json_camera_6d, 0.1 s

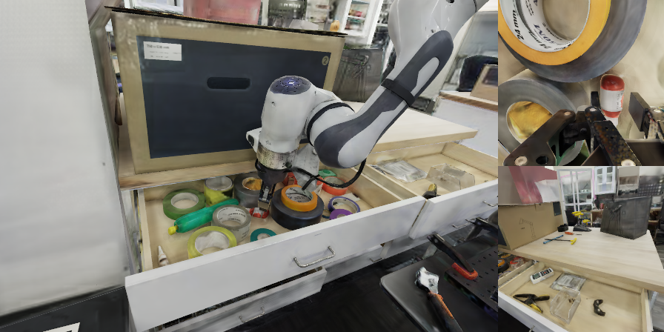R 45 99 662, -9 72 69, -27 65 -71, 36. Camera 313, 9 -87 -48
{"arm": {"position": [0.045, 0.099, 0.662], "rotation": [0.958, 0.249, -0.142, -0.274, 0.648, -0.711], "gripper": 0.036}}

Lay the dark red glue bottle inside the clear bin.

{"arm": {"position": [0.042, 0.106, 0.668], "rotation": [0.959, 0.248, -0.134, -0.267, 0.648, -0.713], "gripper": 0.036}}
